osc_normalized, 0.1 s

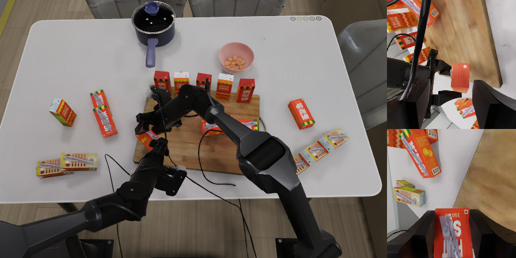R 358 146 77, -11 66 -74, 21 -71 -67, 41. L 264 101 143, 73 -10 -67, -56 47 -68, 55. Camera -9 -1 863, 43 0 -90, -1 -100 0

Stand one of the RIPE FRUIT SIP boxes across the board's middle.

[-0.004, -0.002, -0.002, -0.009, -0.008, -0.001, 0.13, 0.002, 0.005, 0.003, 0.003, 0.001, 0.006, -0.35]
